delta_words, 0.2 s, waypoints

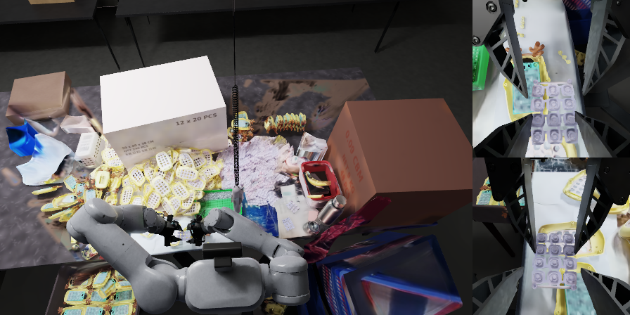R -230 1320 388, -67 74 -5, -6 1 100, 56. L -268 1324 388, 49 87 1, 4 -1 -100, 41. Camera 1407, 0 85 53, 100 0 0

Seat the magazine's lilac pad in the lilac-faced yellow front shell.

R right 45 up 40 tipaway 1 cw 2 tipleft 7 open 27 L left 4 down 2 away 2 ccw 8 close 7
